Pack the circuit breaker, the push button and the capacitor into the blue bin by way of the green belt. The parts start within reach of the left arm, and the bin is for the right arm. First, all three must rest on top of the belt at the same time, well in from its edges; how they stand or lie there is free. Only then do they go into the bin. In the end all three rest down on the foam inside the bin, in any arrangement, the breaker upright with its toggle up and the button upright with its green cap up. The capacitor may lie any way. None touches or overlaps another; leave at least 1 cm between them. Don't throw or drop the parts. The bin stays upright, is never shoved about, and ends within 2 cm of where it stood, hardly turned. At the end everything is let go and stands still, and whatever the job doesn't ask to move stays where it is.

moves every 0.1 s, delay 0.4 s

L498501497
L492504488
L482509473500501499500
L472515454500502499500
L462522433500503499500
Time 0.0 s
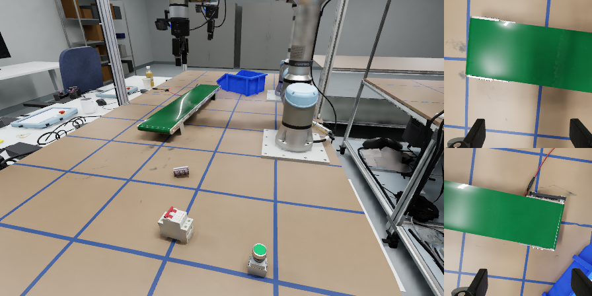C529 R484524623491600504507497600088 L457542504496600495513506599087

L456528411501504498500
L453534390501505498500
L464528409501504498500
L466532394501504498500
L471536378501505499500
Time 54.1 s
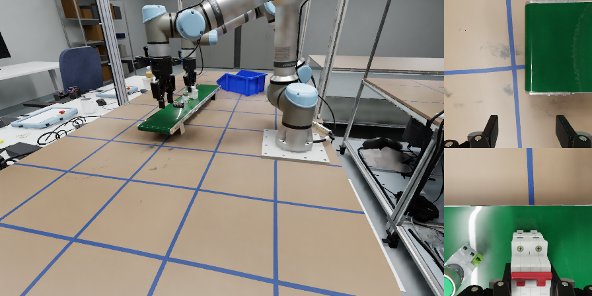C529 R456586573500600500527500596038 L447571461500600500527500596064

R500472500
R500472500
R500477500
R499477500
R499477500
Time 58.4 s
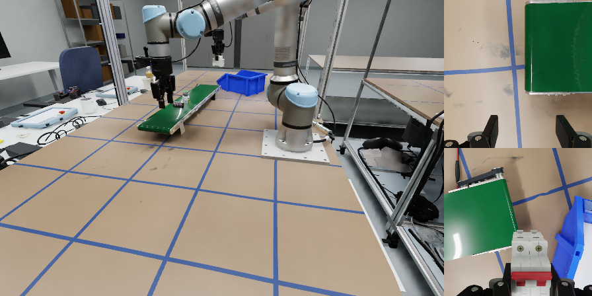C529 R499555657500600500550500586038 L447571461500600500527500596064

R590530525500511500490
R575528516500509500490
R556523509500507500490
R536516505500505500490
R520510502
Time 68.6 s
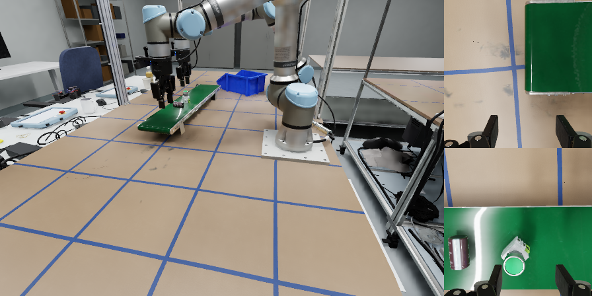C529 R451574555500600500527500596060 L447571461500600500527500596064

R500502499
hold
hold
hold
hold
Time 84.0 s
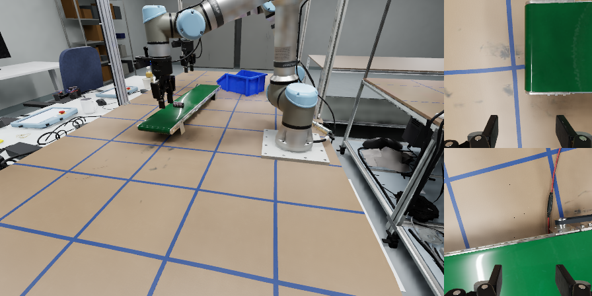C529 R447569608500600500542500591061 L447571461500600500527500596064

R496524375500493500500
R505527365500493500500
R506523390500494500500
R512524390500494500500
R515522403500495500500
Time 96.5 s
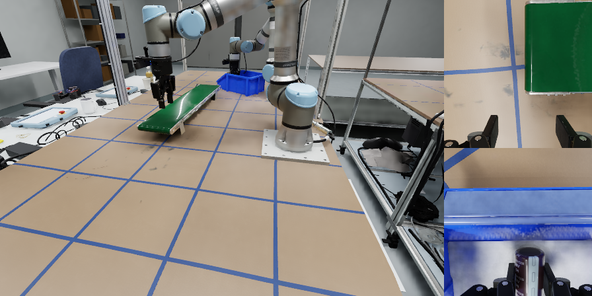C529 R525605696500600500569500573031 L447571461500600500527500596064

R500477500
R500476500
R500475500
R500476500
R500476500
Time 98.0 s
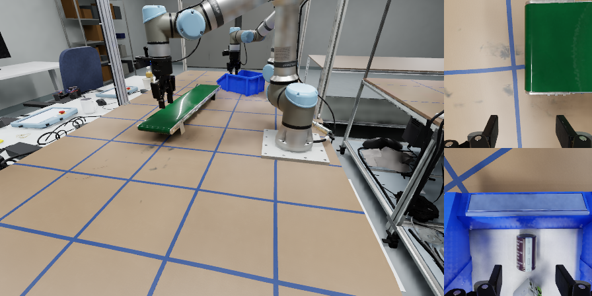C529 R525589696500600500569500573060 L447571461500600500527500596064

R500474500500500500522
R500474500500500500514
R500474500500500500514
R500474500500500500514
R500480500500500500508
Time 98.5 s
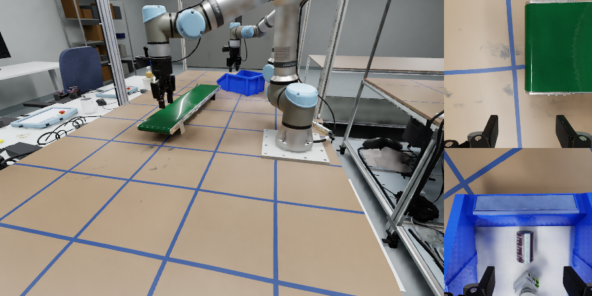C529 R525581696500600500569500573075 L447571461500600500527500596064

R500486500
R500492500
R501496500
R501498500
hold
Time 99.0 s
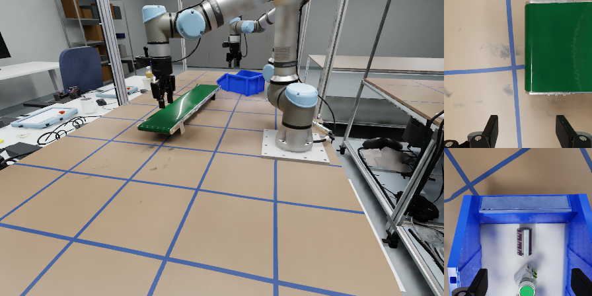C529 R525575696500600500569500573088 L447571461500600500527500596064

hold
hold
hold
hold
hold
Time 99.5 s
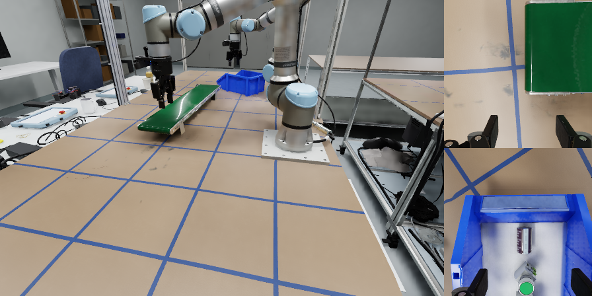C529 R525573696500600500569500573088 L447571461500600500527500596064

hold
hold
hold
hold
hold
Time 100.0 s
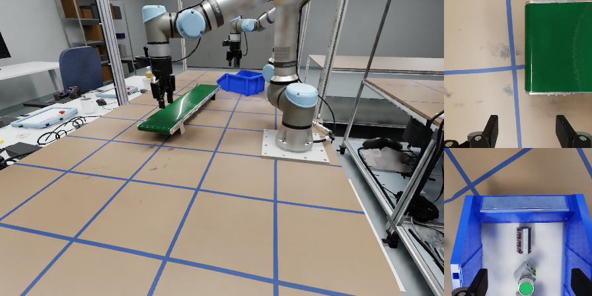C529 R525573696500600500569500573088 L447571461500600500527500596064

hold
hold
hold
hold
hold
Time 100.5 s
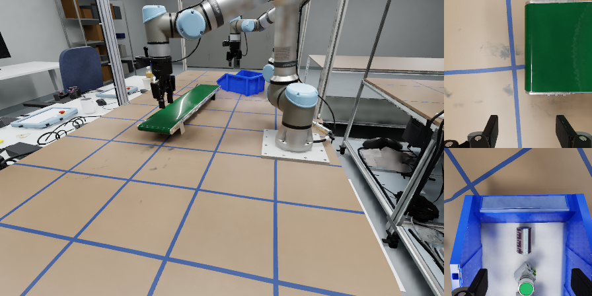C529 R525573696500600500569500573088 L447571461500600500527500596064

done
